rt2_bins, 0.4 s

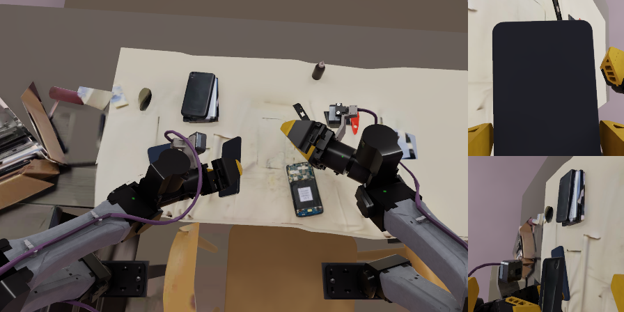R 300 -118 169, 54 79 -28, 6 -37 -93, 92. L 235 21 106, 40 -75 -53, -2 -58 81, 71. Camera 45 4 823, 30 0 -95, 1 -100 0

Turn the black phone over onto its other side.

0 108 105 130 73 127 138 0 127 128 114 184 124 126 102
